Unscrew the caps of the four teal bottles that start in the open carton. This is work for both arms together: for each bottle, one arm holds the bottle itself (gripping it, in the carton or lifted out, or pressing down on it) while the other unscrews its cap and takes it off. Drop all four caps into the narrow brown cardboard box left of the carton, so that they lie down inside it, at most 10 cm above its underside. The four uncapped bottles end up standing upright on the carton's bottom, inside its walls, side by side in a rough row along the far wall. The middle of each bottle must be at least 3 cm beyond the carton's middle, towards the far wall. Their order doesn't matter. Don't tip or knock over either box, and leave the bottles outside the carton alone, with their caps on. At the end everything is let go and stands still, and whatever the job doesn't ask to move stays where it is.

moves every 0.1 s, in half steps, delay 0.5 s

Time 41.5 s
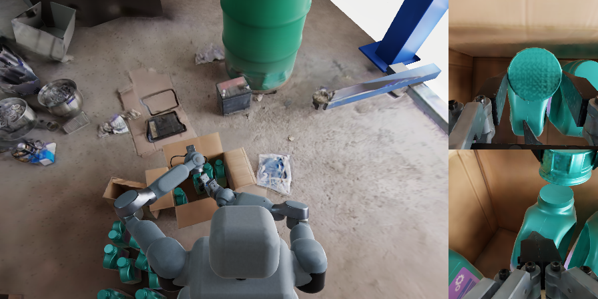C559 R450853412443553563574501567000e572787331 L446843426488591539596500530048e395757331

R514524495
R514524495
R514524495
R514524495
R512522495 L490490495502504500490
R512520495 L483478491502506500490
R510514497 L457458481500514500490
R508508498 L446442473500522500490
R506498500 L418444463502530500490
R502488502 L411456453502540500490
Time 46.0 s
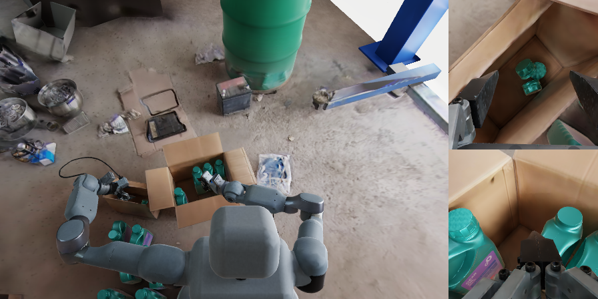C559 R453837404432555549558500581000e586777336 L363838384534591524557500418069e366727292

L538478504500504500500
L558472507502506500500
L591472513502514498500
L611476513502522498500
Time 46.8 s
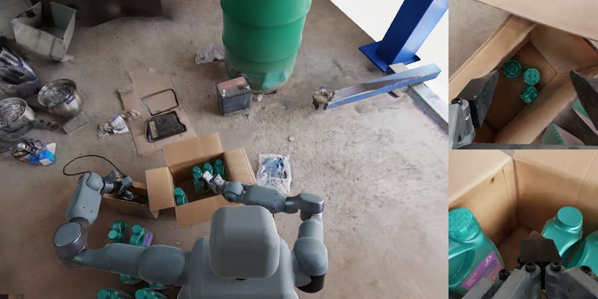C559 R453837404432555549558500581000e586777336 L375833384535591521552499414069e366726291

L618512509500534498500e515532545
L602510506500528498500
L566506504500520500500
L546504503500512498500
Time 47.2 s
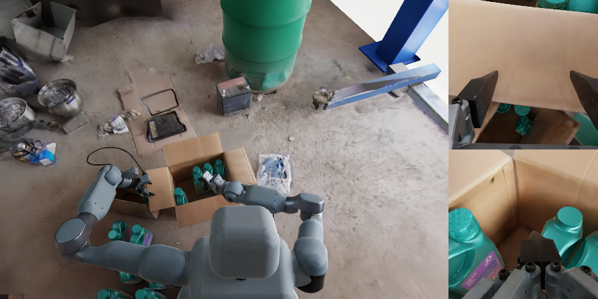C559 R453837404432555549558500581000e586777336 L399834387539591513531500405069e367727295

L520502503
L506500500
hold
hold
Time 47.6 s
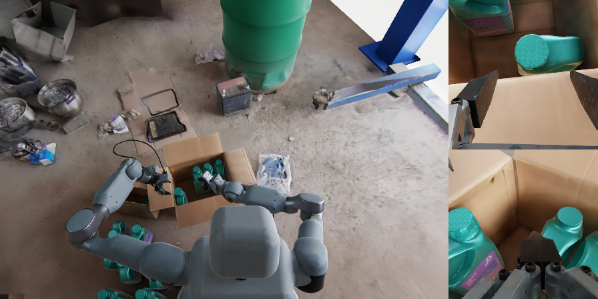C559 R453837404432555549558500581000e586777336 L420836388541591504510500401069e370730303

L506512502
L508526502
L512550503
L512566501
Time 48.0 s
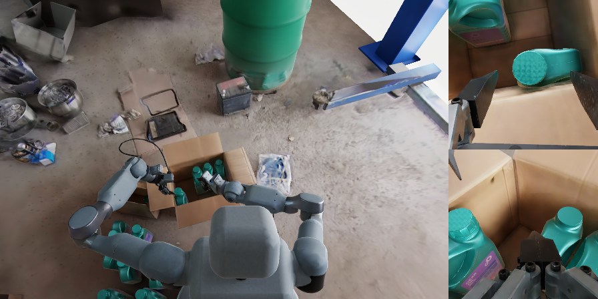C559 R453837404432555549558500581000e586777336 L421836388541591504509500400069e371731306

L506566496
L500554496
L496536498
L498524496
L498512498
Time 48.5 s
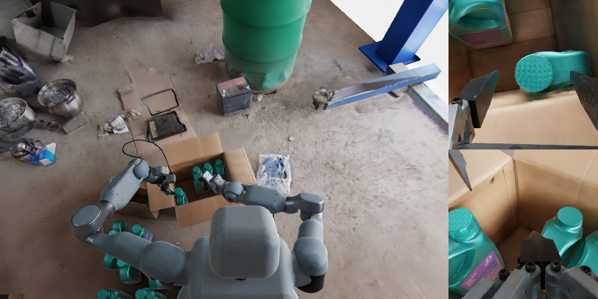C559 R453837404432555549558500581000e586777336 L424844390542591504509501400069e372733308

L500506498
hold
hold
hold
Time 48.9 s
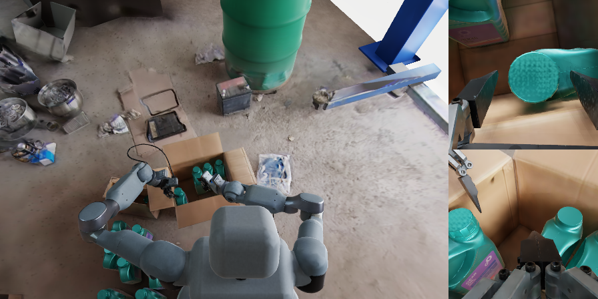C559 R453837404432555549558500581000e586777336 L424851389542591504509500400069e374736311

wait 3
L500502500500500500460
L500502500500500500460
L500500500500500500460
L500500500500500500460
L500500500500500500460
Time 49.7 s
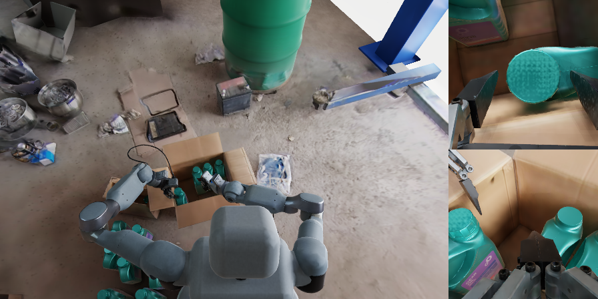C559 R453837404432555549558500581000e586777336 L424852389542591504509500400065e374737311

L500500500500500500460
L500498500
L502494502
L503490512
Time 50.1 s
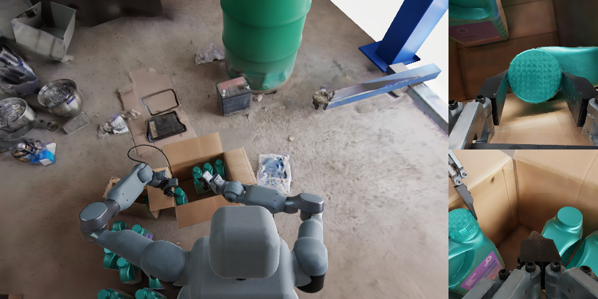C559 R453837404432555549558500581000e586777336 L424852389542591504509500400048e374737311

L505486522
L507486545
L508486561
R494502500 L511488579
R490506501 L509492587
R472516506 L509494591
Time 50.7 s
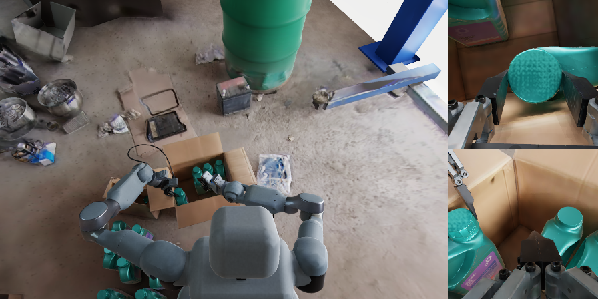C559 R453837404432555549558500581000e585777336 L424852390541591503509499400048e375737314

R457526511 L505494588e551530557
R445536515 L503496580e551532549
R441544519 L504502570
R449546513 L499508546
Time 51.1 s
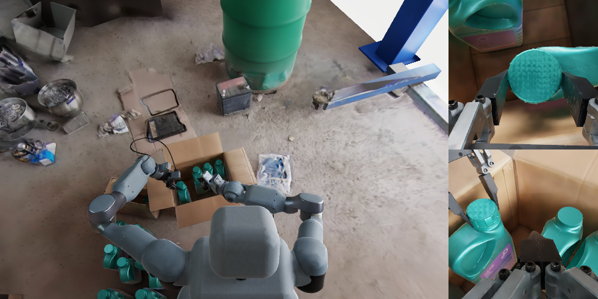C559 R451838404432555549558500581000e582778337 L428851405542591503508499400048e382740324

R457546508 L496510532
R474544504 L495508516
R482538501 L500506506
R494534500
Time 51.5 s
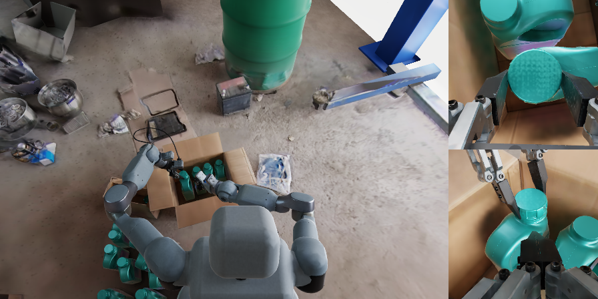C559 R441843407432555549558500581000e574780338 L429851418542591503508500400048e391744333

R500528496
R504524494
R504520494
R504520492
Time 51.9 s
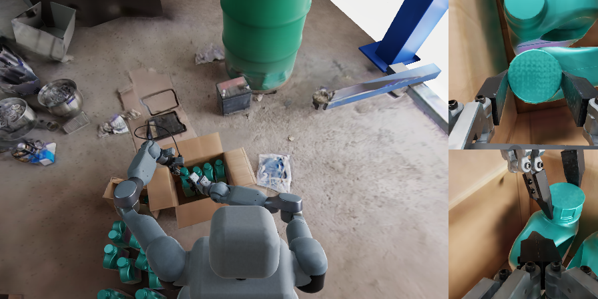C559 R434852408432555549558500581000e564782338 L429852422541591504509500400048e395747337

R506522492
R506520492
R506520492
R506518492
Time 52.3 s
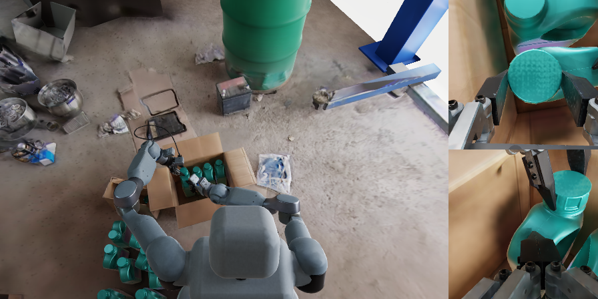C559 R434854408432554549558500581000e562783337 L429853422541591504509500400048e396747337

R506518492
R506518492
R506518492
R506518492
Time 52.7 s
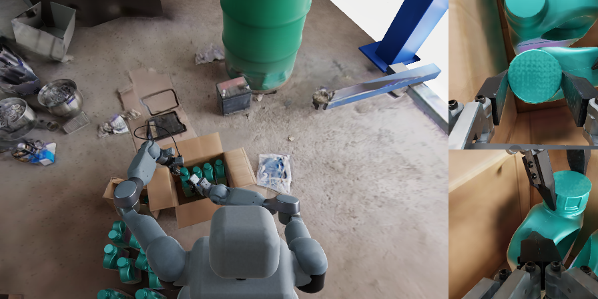C559 R433854408431554549558500581000e562783337 L429853422541591504509500400048e395747336

R506518492
R506518492 L502500502500494500490
R506518492 L502500502500488500490
R506518492 L502500502500470500490
R506518492 L502498502502456500490
R507520490 L504498500502448500490
R507520490 L504500498502444500490
R507520490 L504500498502444500490
R507520490 L504500498500442500490
R507520490 L504500498500442500490
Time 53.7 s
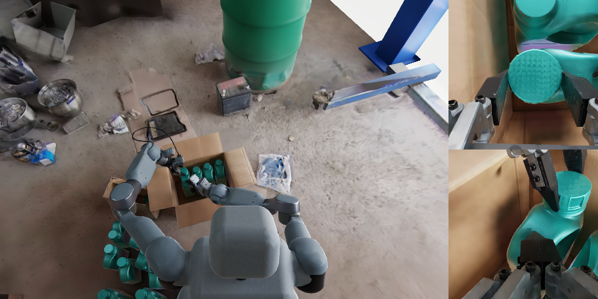C559 R433854408431553549558500581000e562783337 L429853422539591514535499406048e389747330

R507520488 L504498496500442500490
R507520488 L504500496500442500490
R507520488 L502500496502444500490
R507520488 L500500496500444504490
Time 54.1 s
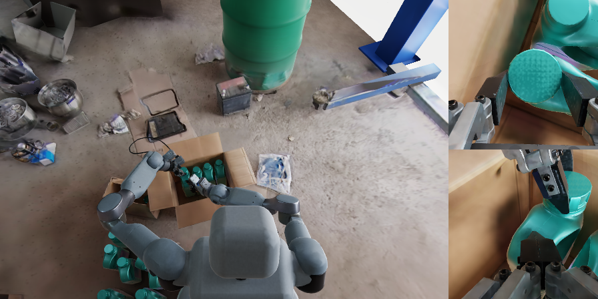C559 R433854408431553550558500581000e562783337 L428853422531591528568500427048e383748322

R507522488 L502498496500444502490
R509520490 L504498498500444500490e514518509
R509520490 L502496498500442498490e517514517
R508520492 L502488498500450500490
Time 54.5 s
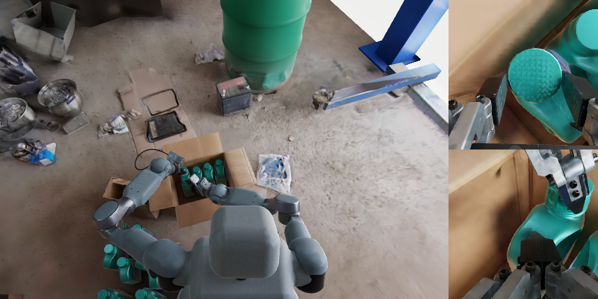C559 R433854408431553550558500581000e562783337 L428853422513591539595500469048e382752317

R510520493 L504480500500458500490
R510520495 L504462504502472500490
R510520495 L506450504502486500490
R510520495 L506454504
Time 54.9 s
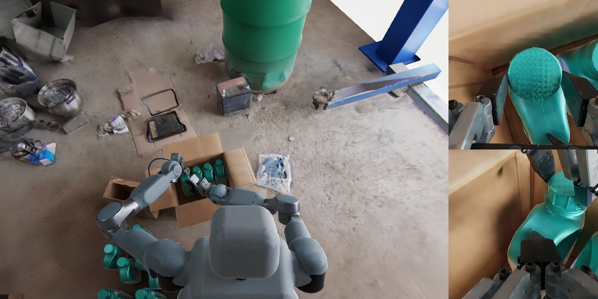C559 R433854408431553549558500581000e562783337 L428853421497591541600500507048e383755318

R510520495 L501456510
R510520495 L498474506
R510520495 L498486506
R510520495 L498494504
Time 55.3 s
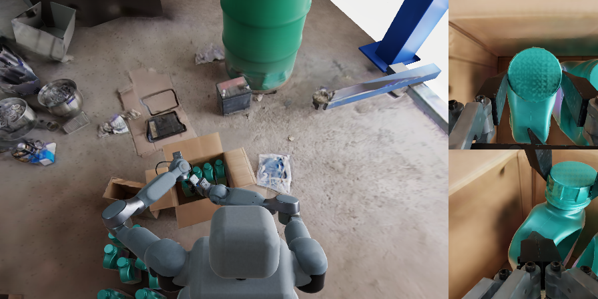C559 R433854407431553549558500582000e562783337 L429847420487591539596501529048e386757321

R510520495 L498494504
R510520495 L498494504
R510520495 L498494504
R510520495 L498496502
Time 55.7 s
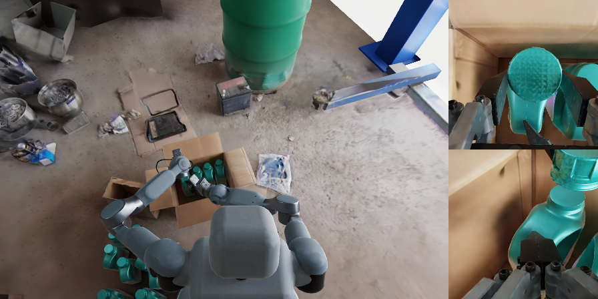C559 R433854407431553549558500582000e562783337 L429843421487591539596501529048e385755321

R510520495
R510520495
R510520495
R510520495
R510520495
R510518495 L492490498
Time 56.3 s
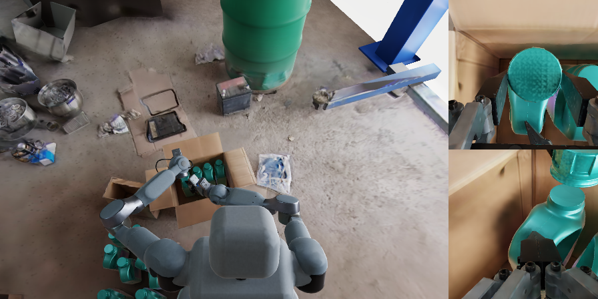C559 R433854407431553549558500582000e562783337 L428842421487591539596501529048e385755320

R508514496 L484480493500504500490
R506508496 L463460486500510500490
R504502498 L447446479500516500490
R502490498 L424446471502524500490
R500478500 L412452463502532500490
R504462500 L393474452500540502490e447406419
R510450501 L391490451500546500490e458386431
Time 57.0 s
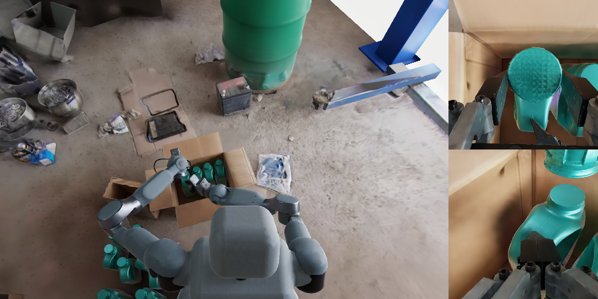C559 R433854407431554549558500582000e562783337 L425839419489591539597501525048e381751316

R528446498 L377506441496548502490
R539442492 L365508438496548504490
R551440491 L361508438498548502490
R555436487 L361510438498550500490
